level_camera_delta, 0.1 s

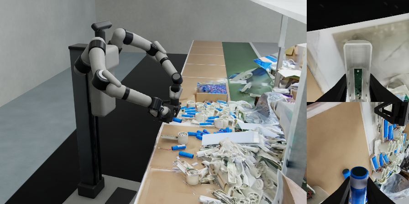R 102 707 1669, 38 64 67, 32 -77 55, 21. L 133 800 1905, 0 100 1, 35 -1 94, 29. Camera 823, 0 34 94, 100 0 0

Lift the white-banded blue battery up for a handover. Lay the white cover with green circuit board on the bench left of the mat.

R498498506502494498489 L502507499499500500489
